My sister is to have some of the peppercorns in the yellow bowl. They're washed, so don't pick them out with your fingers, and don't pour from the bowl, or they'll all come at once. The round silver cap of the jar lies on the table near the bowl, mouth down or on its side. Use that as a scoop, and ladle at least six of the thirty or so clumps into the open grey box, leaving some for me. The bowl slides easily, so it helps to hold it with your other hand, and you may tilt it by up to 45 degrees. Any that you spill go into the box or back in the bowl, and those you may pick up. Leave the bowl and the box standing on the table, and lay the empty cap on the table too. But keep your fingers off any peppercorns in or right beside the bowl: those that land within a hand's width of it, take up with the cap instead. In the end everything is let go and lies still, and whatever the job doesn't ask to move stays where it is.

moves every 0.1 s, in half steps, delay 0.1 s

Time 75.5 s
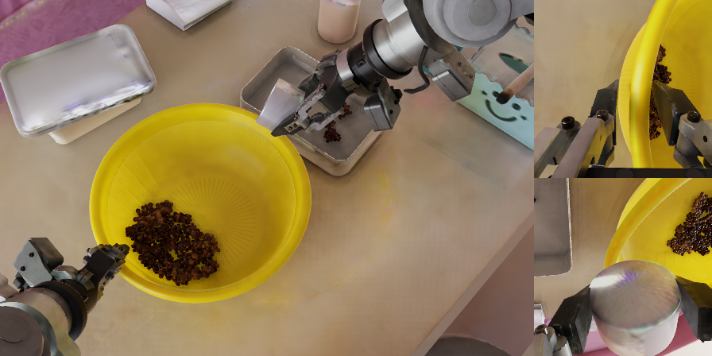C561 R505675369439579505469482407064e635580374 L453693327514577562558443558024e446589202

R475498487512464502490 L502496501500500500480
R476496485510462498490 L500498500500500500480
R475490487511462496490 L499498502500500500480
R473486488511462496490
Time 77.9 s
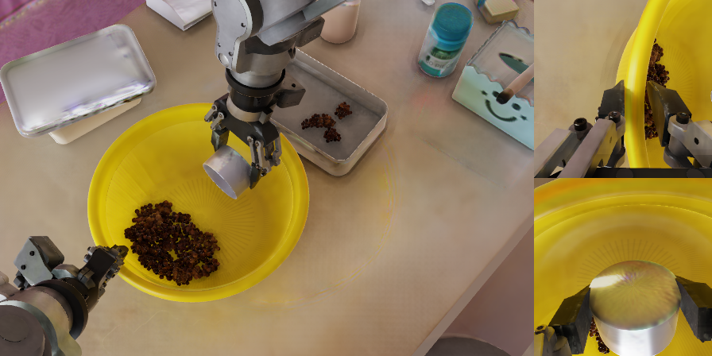C561 R490694357485598485571500429064e578572383 L454693327514577562558443558020e446588202

R496522499503500497490
R501520496
R501520493
R501520496e480494496
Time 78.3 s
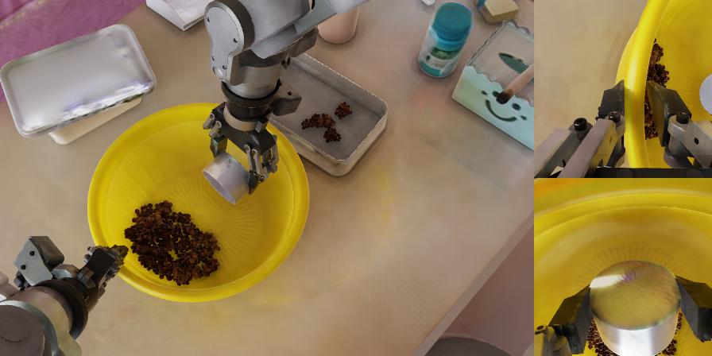C561 R489697357486598486571500429064e574572382 L454693327514577562558443558020e446588202

R500518494e478492495
R500514500
R497508500
R500504497
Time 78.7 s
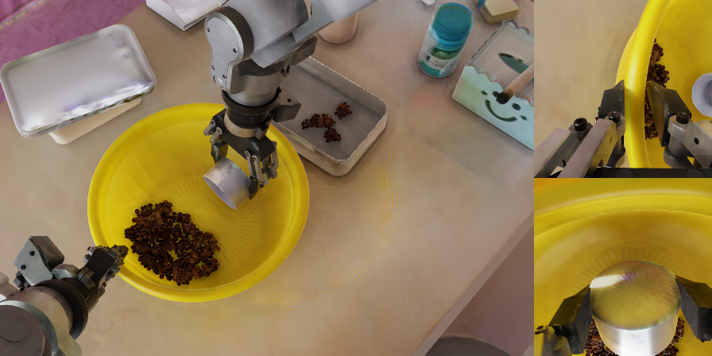C561 R489700357486598486571500429064e572572382 L454693327514577562558443558020e446588202

R501504496
R502504494
R502504494
R502502494
R501502496
hold
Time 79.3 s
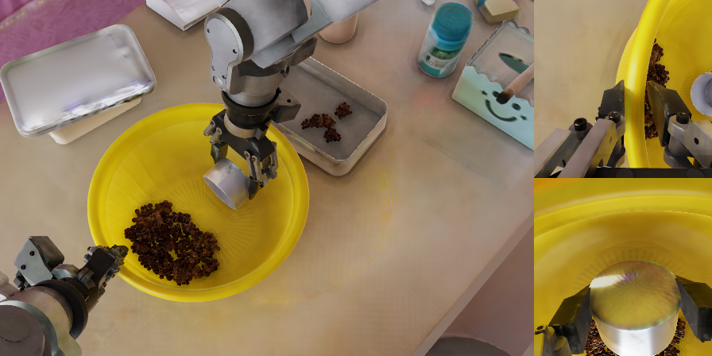C561 R489700357486598486571500429064e572572381 L454693327514577562558443558020e446588202

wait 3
R497506500
R497512500
R497512500
R499512502
R499514502e483494496
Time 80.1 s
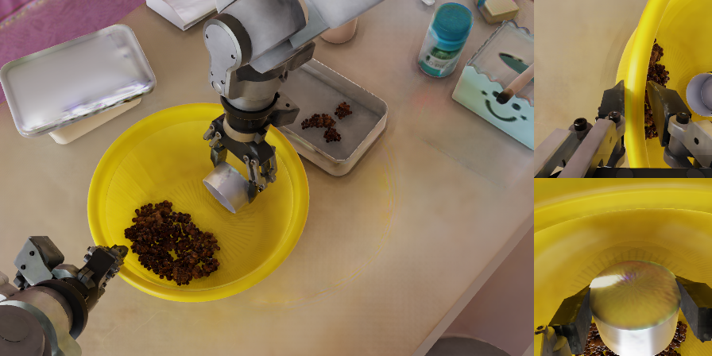C561 R489702357486598486571499429064e571573381 L454693327514577562558443558020e446588202

R499512502e483490496
R499506507
R496502507
R496504505
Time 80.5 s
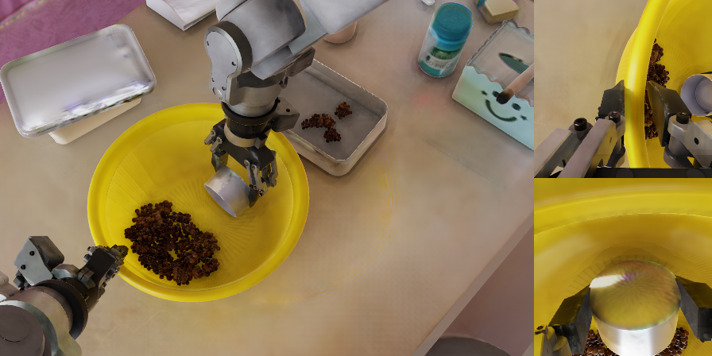C561 R489705356487598486571499429064e569573380 L454693327514577562558443558020e446588202

R497506503
R499508502
R500508500e487494497
R499508502e484492497
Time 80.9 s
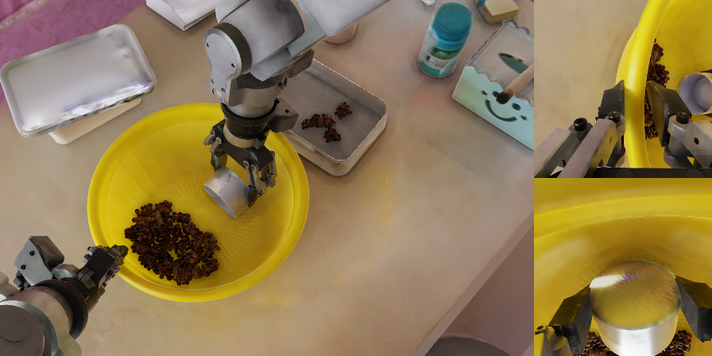C561 R489706357486598485570499429064e568573380 L454693327514577562558443558020e446588202

R500500500500500500490
hold
R500498500
R502496501
